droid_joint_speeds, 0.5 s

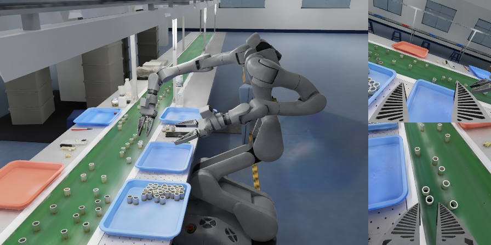R joints 1 -41 -84 -77 36 -35 49, 610 -59 58, 13 50 -85, 97 -25 0, 41. L joints 141 -17 -10 -167 -17 30 -12, 356 259 201, 94 0 -35, 11 -94 31, 118. Camera 108 1776 819, 13 -93 -34, -99 -14 0

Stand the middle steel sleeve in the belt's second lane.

[-0.02, 0.06, 0.01, 0.08, 0.01, 0.01, 0.00, 0.65, 0.00, 0.00, 0.00, 0.00, 0.00, 0.00, 0.00, 0.01]
